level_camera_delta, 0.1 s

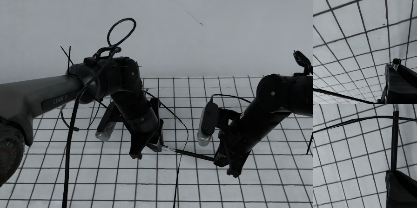R 124 513 290, -29 96 1, 27 7 96, 7. L -14 509 326, 29 96 -3, 29 -6 96, 10. Camera 570, -2 75 66, 100 3 0

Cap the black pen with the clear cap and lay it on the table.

R500500500500500500493 L503500500500500500490
